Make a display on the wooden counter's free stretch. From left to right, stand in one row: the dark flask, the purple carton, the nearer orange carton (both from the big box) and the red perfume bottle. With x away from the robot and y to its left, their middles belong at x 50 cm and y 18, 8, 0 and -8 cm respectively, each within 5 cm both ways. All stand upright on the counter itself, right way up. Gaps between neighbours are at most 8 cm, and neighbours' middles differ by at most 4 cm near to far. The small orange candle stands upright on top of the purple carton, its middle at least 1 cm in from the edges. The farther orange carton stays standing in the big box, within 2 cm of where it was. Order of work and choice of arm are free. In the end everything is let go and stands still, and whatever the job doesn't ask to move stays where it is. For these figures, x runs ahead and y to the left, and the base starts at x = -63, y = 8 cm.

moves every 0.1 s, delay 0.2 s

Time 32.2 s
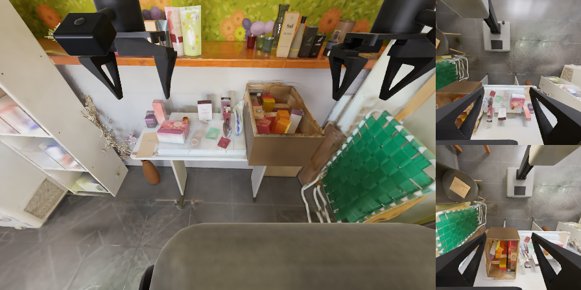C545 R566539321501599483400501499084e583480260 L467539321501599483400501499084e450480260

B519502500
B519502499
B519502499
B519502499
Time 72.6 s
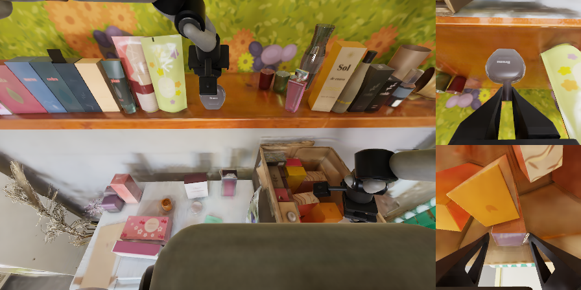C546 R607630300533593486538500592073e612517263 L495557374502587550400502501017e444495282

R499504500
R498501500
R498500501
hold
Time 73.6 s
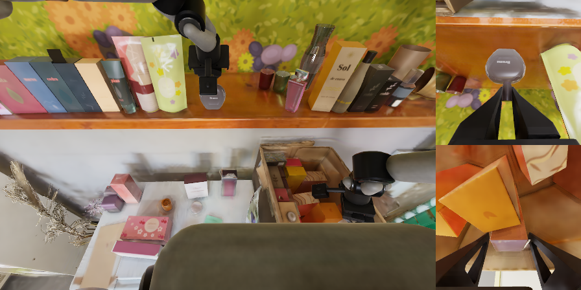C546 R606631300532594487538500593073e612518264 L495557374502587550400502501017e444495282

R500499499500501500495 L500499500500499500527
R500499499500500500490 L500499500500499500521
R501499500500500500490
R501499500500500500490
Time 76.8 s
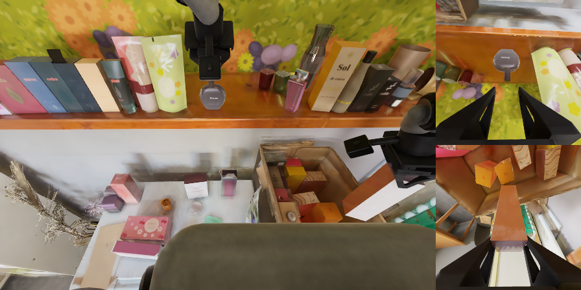C546 R603578302532594488530502596047e606500229 L496543361498587550400501494043e442489271

R480473516501486500500 L483518489499488499500
R484479513502489499500 L487516490498491500500
R482482513501488499500 L488514492499491500500
R477480515500485500500 L486519492499489499500
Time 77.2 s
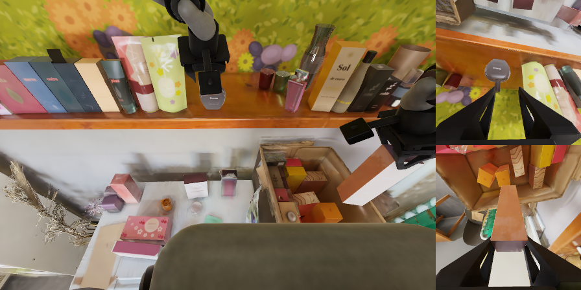C546 R596568307534594495514500599047e605499228 L490551355491589545402500480043e438489267

R482482514501488500500 L489517492498492500500
R482483512501489500500 L488517493499491500500
R477481513500486501500e492488505 L486523492499489499500e490508498
R482483513501489500500e491488504 L489520492498492499500e491507499
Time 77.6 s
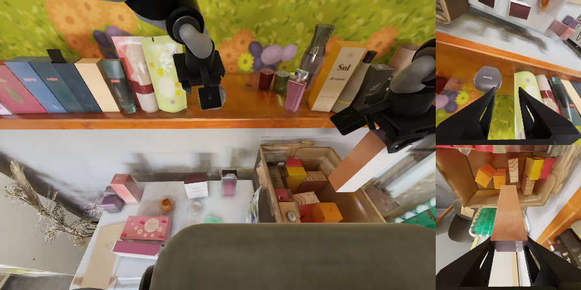C546 R589563312534594500496501600047e604497230 L487556353486589544406501467043e436490266

R483480515502488499500 L487520493498491499500
R478479517501485500500 L484523493499489500500
R482483513501489500500 L488518493499492500500
R483485512501489500500 L489518493499492499500
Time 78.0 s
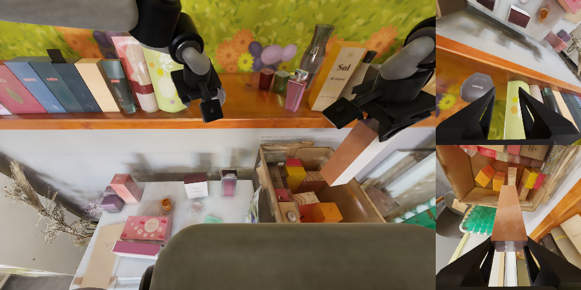C546 R581556317534594507476501597047e602494232 L483566349482590539411501455043e434492266

R479482515500486501500 L486523492499489499500
R482483513501490501500 L489520493499492500500
R482485513501489500500 L489521493499492499500e492510503
R477484515500486501500 L488523492499489498500e491512504
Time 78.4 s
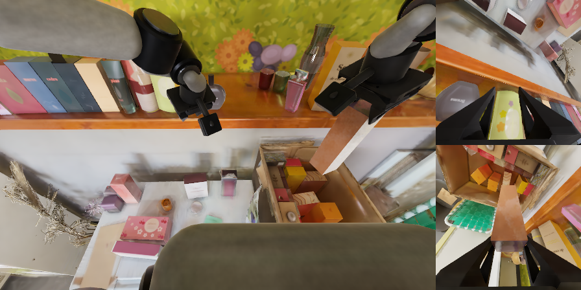C546 R575551322532594512462501593047e601492235 L479574347478591535417501445043e433494266

R481484515501489501500 L488520492498492499500
R481485515501489501500 L488520493499492500520
R477484517500486501500e490490514 L487524492500489499520
R479485515501489501500e489490511 L489522492499492499512
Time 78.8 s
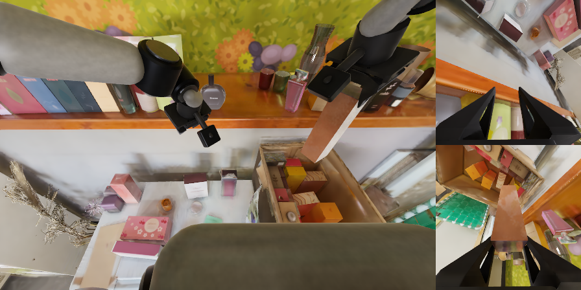C546 R568545327530594517448501585047e599490239 L476582344476592531424501435047e431497268

R477485515502489500500 L492521493499493499500
R474483518501486500500 L490524493500490498500
R477484517501488501500 L493522493500492498500
R477488516500489502500 L492525491499492498500
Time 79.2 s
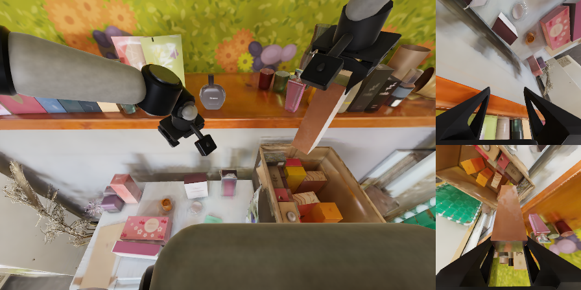C546 R559539334526594523432501573047e596487245 L470591341471592525436501423063e430500270

R474488519499487501500 L492526492499490498500
R476488520500489501500 L492525491499491498500e493516508
R474491519500489501500 L491526490499491498500e492518507
R473491522500488501500 L489528491499489498500
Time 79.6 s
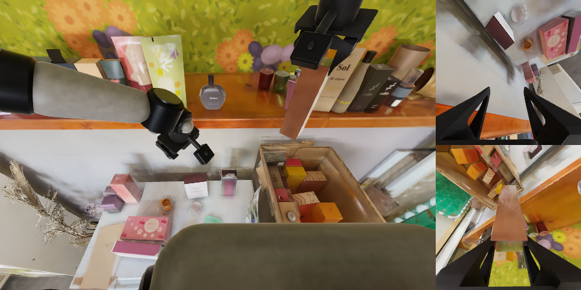C546 R551534341522594527421501561047e593485254 L466602336470594519447500415063e429505273

R472490524501488501500 L487527493500488498500
R473494524501489501500 L486529492500488498500
R472495526501490501500e481499527 L486531491500488498500
R474495525501491501500e480499525 L488530491500489498500
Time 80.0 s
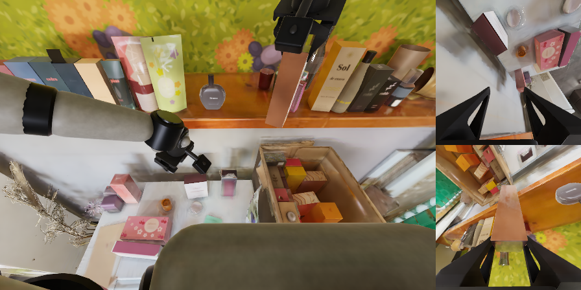C546 R541531350517594530412501547047e588485264 L462613332470594513461500408063e427513277

R473496524501491500500 L489531491500489498500
R472497525500492500500 L488532492500489498500
R476499521500494501500 L489527493500490498500
R478501519500494500500 L490528492500490498500
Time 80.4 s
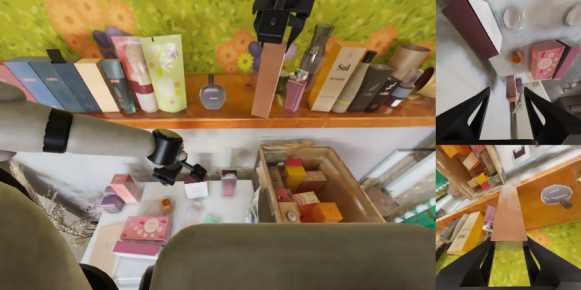C546 R533530359513594532407500538047e583486274 L458624328470595508475500403063e425519279

R478501521500493500500 L488531494501490498500
R482498519501495500500 L488528493501491499500e493524499
R486505510500496500500e484500508 L491524493500493499500e494522498
R491508506e488498503 L492521496501494499500
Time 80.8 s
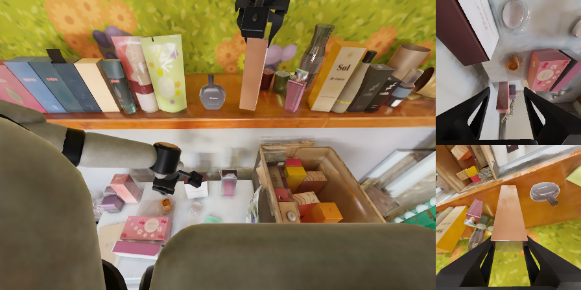C546 R524531368510594533404500529047e575489283 L454637324473596502491500400063e424529281

R493505505501498501500 L490519497501495500500
R491501504501498502500 L489516498501496501500
R494502504 L492512500501497500500
R496500503 L495507501
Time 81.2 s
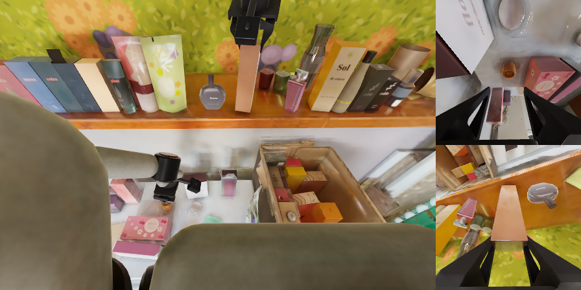C546 R522535370510594533404501526047e572490285 L452644323474596501497500400063e422536281

R497500502 L496505501
R498500502e495496497 L497506502502499500500
R498501501e494495497 L496507502
R497498500 L496507502
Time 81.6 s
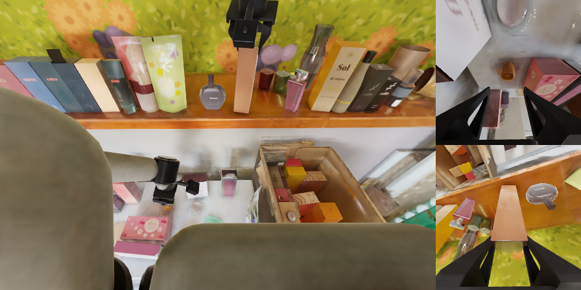C546 R521536371510594533403501526047e571490286 L451647322474597500499500400063e422538281

R495499499 L497506502
R495500499 L499505503
R496500499 L499505503501500500500
R496499499 L498503504
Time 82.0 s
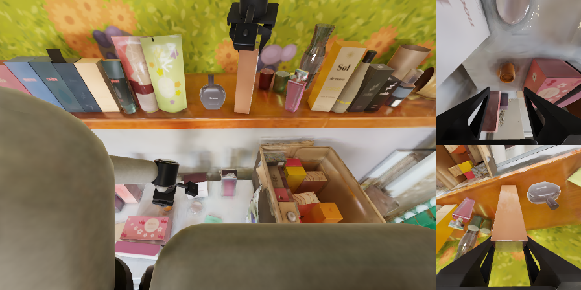C546 R522537371510594533404501526047e571490285 L451649321474597500500500400063e422540281

R497499499 L499501503
R497499499 L499500503
R496499499 L499500503
R496499499 L499500503
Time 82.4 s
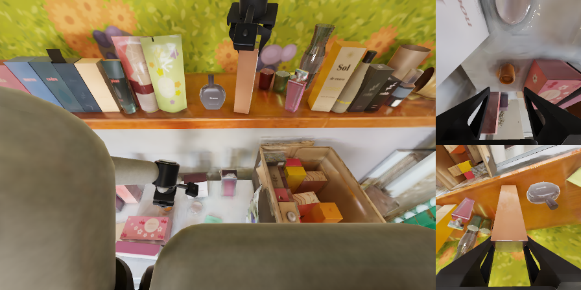C546 R522537371510594533404501526047e571490285 L451650322474596500500500400063e422541281

R497499499 L499500503
R498499500 L499499502
L499499502
hold
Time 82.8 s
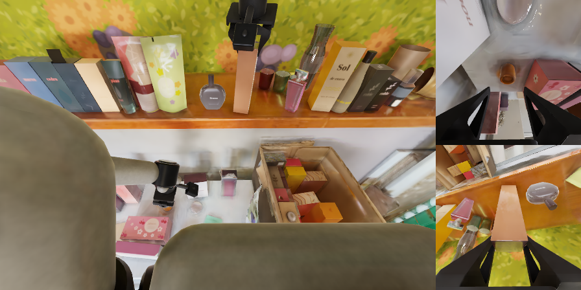C546 R521537371509594534403500526047e571490285 L450650322474596500500500400063e422542281

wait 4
L498510500
L496518499
L498516496
L501513497
L501511502
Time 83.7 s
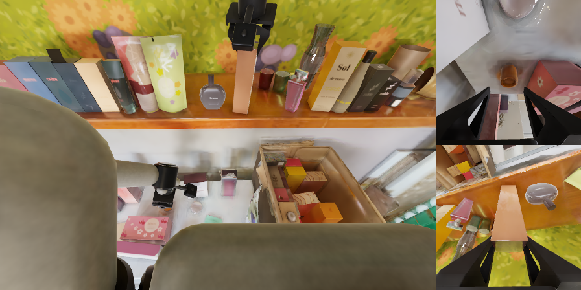C546 R521537371509594533403500526047e570490285 L449655321474596500501500400063e423544281

L500511501
L501509499
L501507500
L500504501
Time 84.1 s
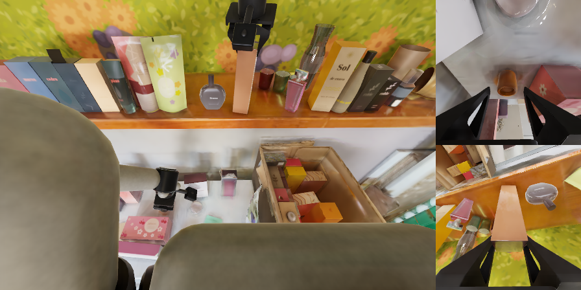C546 R521537371509594533403500526047e570490285 L448659322474596500501500400063e423547282

L500504501
L500505501
L501505501
L501505500
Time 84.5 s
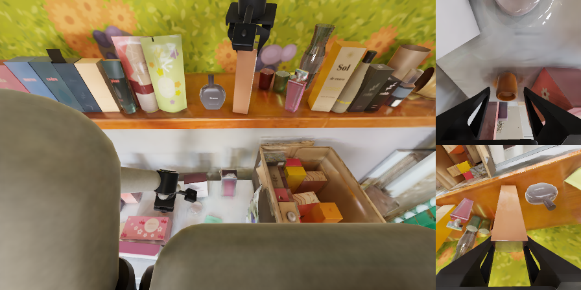C546 R521537371509594533403500526047e570490285 L448662322474596500501500400063e424549282

L501503501
hold
hold
L501499502
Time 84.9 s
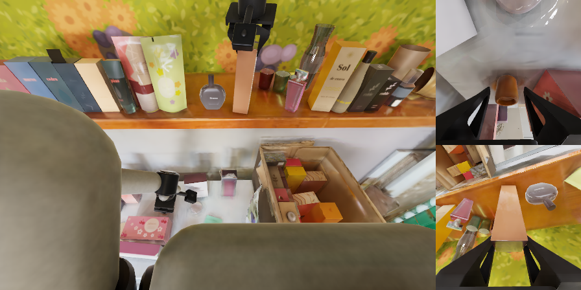C546 R521537371509594533403500526048e570490285 L448663321474596500501500400063e424550282

hold
hold
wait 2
R500499500500500500519 L500499500500500500495
R500499500500500500519 L500499500500500500495
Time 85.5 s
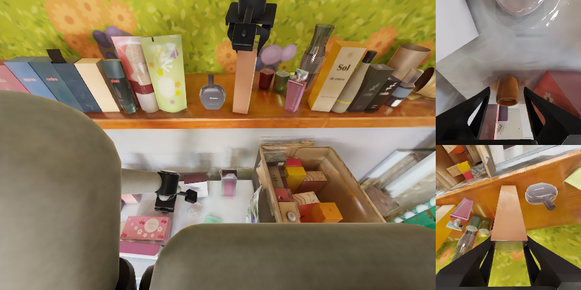C546 R521537371509594533403500526048e570490285 L448663322474596500500501400063e424550282

R501499500500500500512 L500499500500499500490
L500499500500500500490
L500499499500500500490
L500499498500500500490
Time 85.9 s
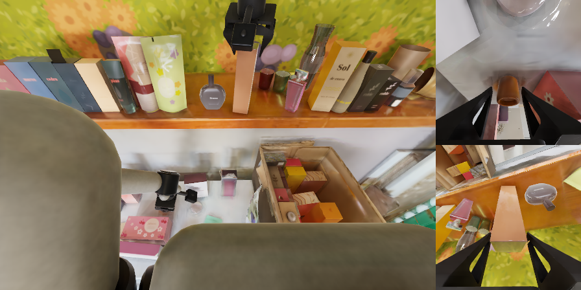C546 R520537371509594533403500526065e570490285 L448663322474597501501501400049e424550282

L500499499500500500490
L499499500500499500490
L499499500500499500490
L500500499499500500495
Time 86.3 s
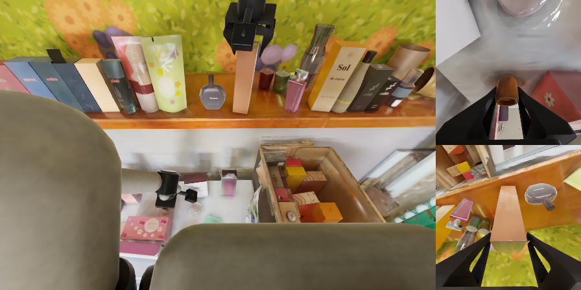C546 R520537371509594533403500526065e570490285 L448663322474597501500501400037e424550282

L500500499500500500495
L500487499500500500495
L500474499500500500505
L498463502
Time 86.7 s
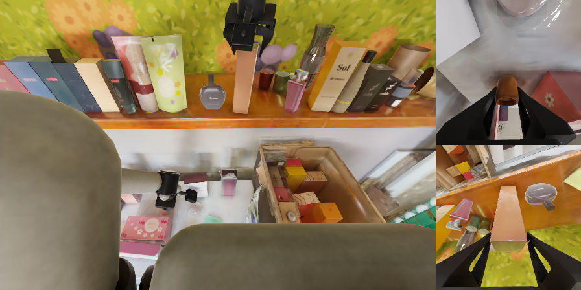C546 R520537371509594533403500526065e570490285 L450662322475597501500501400036e424548282

L493460502
L495460500
L498461500
L499460502499500501500
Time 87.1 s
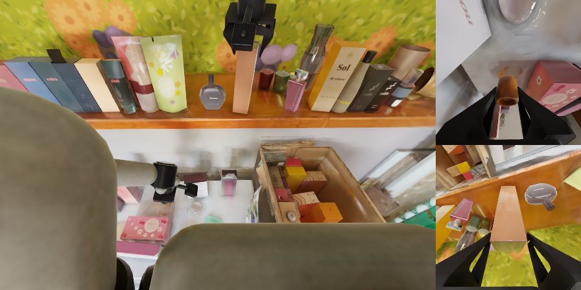C546 R520537371509594533403500526065e570490285 L450648323475597502499502400036e422539280

L500461502
R499488496 L506454505500503501500
R498477492 L511449506500505501500
R498459485 L516445510500508500500e500470487
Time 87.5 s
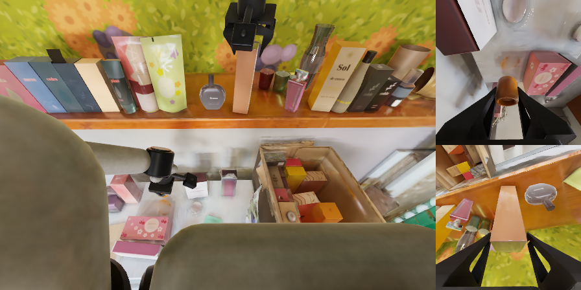C546 R520537370509594533403500526065e570489285 L452633323475597501497501400036e421528276

R500450481 L518444513501509500500e501472488
R506466480500501500500 L517453511501508500500
R511487481499502500500 L515459511501507501500
R514500481498503499500e506489480 L514463509501507501500
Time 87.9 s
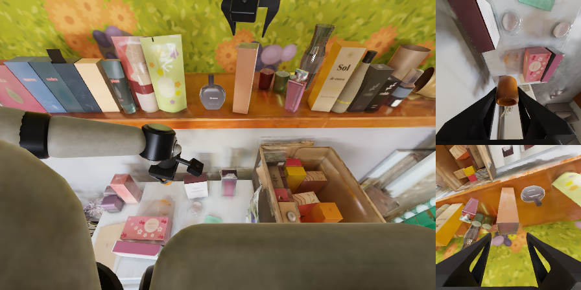C546 R519521363507594534403498525065e570485280 L459613326475597503486500401036e421518273

R510500488498503499500e500490484 L511475507501505500500
R507497488 L511475507501505500500
R508502484500501501500 L513470506499506501500
R515509481498503500500 L517463508500507500500
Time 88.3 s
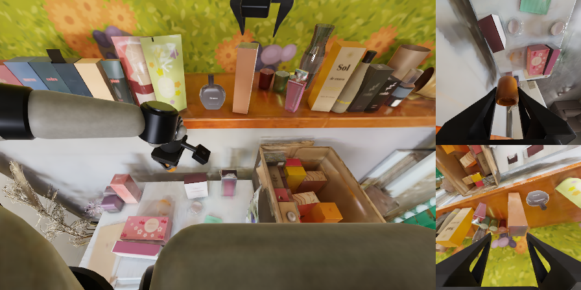C546 R523522358509595530404500528065e572482274 L463604329475597506479501402036e423512271

R511504489499503501500 L511473507501505500500
R509506489499502501500 L512477503499505500500
R511513486 L514472503498505500500
R515518484498502501500 L517464507500507500500
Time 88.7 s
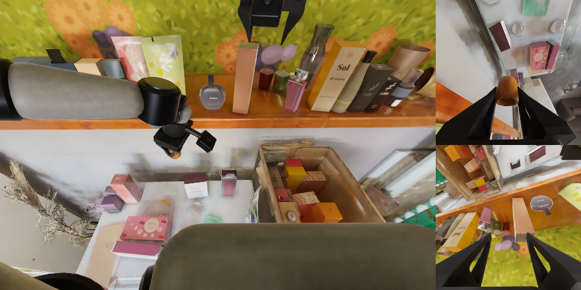C546 R527525352509595529405500530065e576481269 L467593332475596509472502404036e424508270

R512509491499503501500 L512474505501505501500
R512510490499503501500 L512478502499505501500
R513516485499503501500 L516472504499506500500
R517521482498503500500 L518464508500507500500
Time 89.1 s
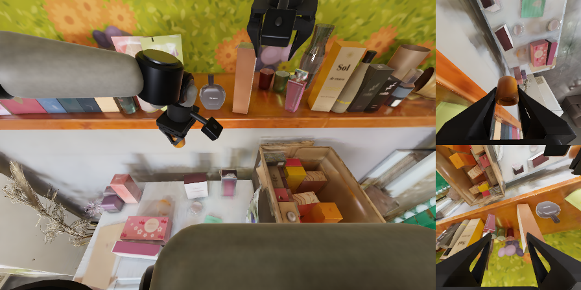C546 R531532347509596526405500532065e580481264 L472582334476596510466501406036e425504269

R512510490 L510475505500504500500e509485497
R512511489500502500500 L509477503499504500500e510485497
R516518485499503501500 L513471506500506501500
R520524481498503500500 L517463508501507501500
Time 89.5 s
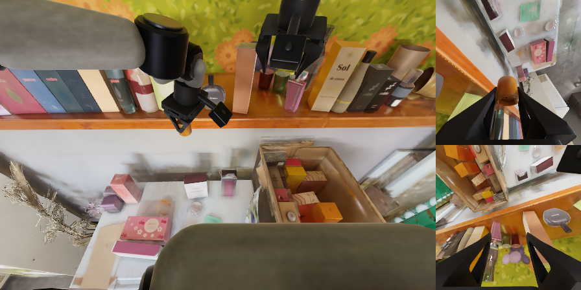C546 R535539341508597523406499535065e584482259 L478572336477597511458500409036e428500268

R515513490 L512476504500505500500
R512511488500502500500 L510478503499504500500
R515517485499503501500 L513473505498505501500e511487501
R520524480498504500500 L517464508500507501500e515484501
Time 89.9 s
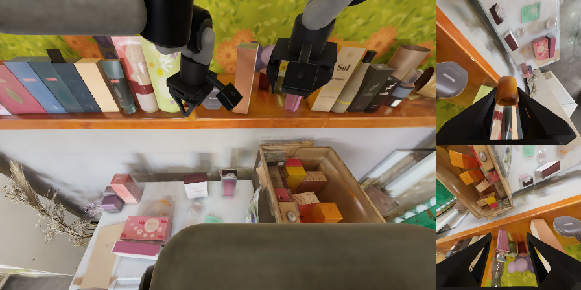C546 R541547335508598521407500538065e588483253 L483561339478597513451501413036e431496268

R514514489 L513474504501505501500
R512512488500502500500e513507490 L513477504500505501500
R515517486500502501500e515509487 L515473506499506500500
R520525480497503501500 L519466508499507500500e515487503
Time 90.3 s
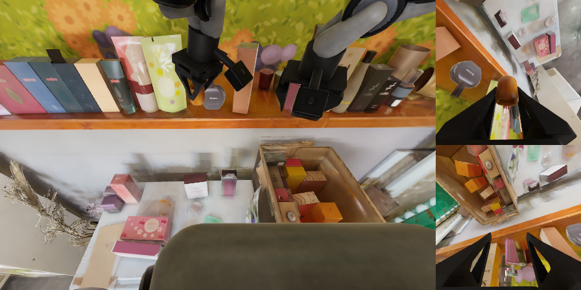C546 R547555328509598519409500541065e592485248 L488550341479596516445501417036e435492269

R515517488498503501500 L512479504499505501500e515486499
R512514488499502501514 L512480504500505501500
R516519485499503501514 L515478505499506501500
R520526480498504500508 L516473508499506500500
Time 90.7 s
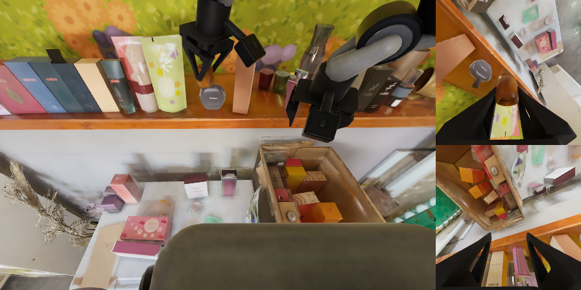C546 R552562322507599515410500543068e596488244 L493541344480596518439502421036e439489270

R512513490 L512484503499504500500e515489499
R511512489500502501500e510509489 L510489502499504501500e516488497
R515518485499502501500e512513486 L512485505500505501500
R519526480498503501500 L516478507501506500500
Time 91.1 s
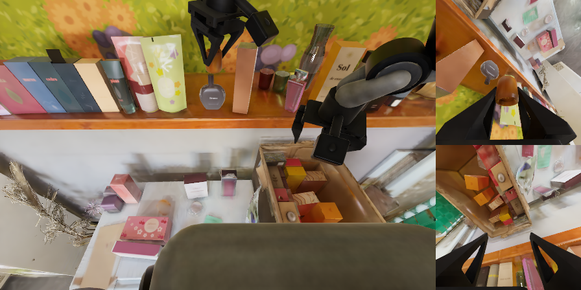C546 R557571316507599512412500547078e599491239 L498534347481597517434501425036e443487272

R513517487498503501500 L510487502500503501500
R512514488499503501500 L509491503499503501500e515490498
R515519485499502501500 L510488505499504501500e519489498
R519526479498503501500 L514482507501505500500
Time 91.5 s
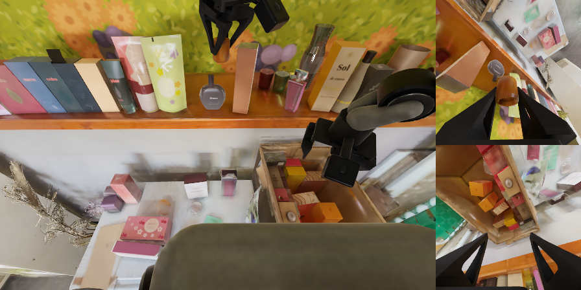C546 R563578310506599510413500550078e603495234 L502529349483597519430501429036e447485273

R511514488e509513488 L512488503501504500500
R510514488499501501500e509514488 L510491503500503500500
R515522482497503501500 L511490506499504501500e517493501
R519530475496504501500 L513488508500505501500e521492501
